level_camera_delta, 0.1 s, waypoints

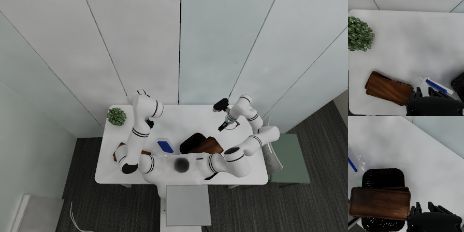R 284 1038 450, -8 100 5, 79 4 62, 19. L -183 1046 460, 0 100 -7, 100 0 3, 18. Camera 1305, -1 89 46, 100 2 0

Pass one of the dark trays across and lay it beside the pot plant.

R494496498498497495499 L503500497498500500500
